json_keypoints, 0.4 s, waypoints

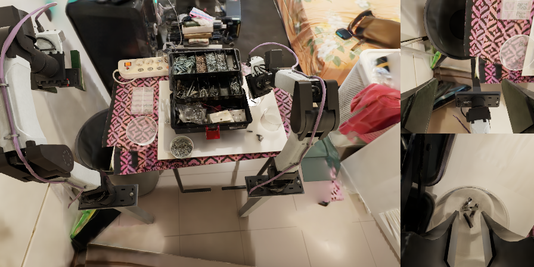R 392 -290 30, 52 23 -82, 39 -92 -2, 29. L 269 352 287, 46 -1 -89, -1 -100 1, 87. Camera -199 -20 836, 46 -3 -89, -7 -100 -1
{"right": {"points": [329.5, -318.5, 128.9, 382.4, -267.6, 30.8, 401.6, -313.0, 30.0]}, "left": {"points": [214.1, 353.3, 393.5, 269.1, 298.6, 287.4, 269.8, 405.6, 286.7]}}

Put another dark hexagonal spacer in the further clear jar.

{"right": {"points": [250.0, -307.3, 190.8, 316.1, -268.9, 95.2, 325.3, -316.7, 94.8]}, "left": {"points": [213.9, 353.2, 393.6, 268.9, 298.5, 287.6, 269.7, 405.5, 286.8]}}
